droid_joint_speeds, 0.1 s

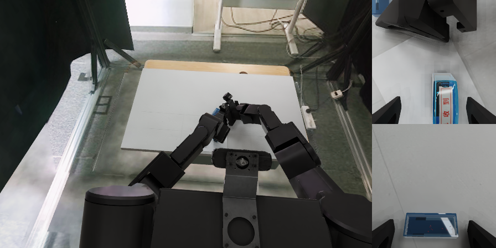R joints -49 6 35 -28 -11 49 5, 608 -25 13, 40 75 -52, 88 -47 -1, 70. L joints 28 -3 -40 83 18 12 -78, 475 -13 41, 37 -21 -90, -48 -88 1, 63. Camera -94 75 886, 58 4 -81, 7 -100 0

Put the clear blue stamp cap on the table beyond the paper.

[0.21, 0.22, -0.25, -0.76, -0.38, 0.08, 0.78, 0.28, 0.00, -0.08, 0.00, 0.50, -0.05, 0.18, -0.45, 0.30]
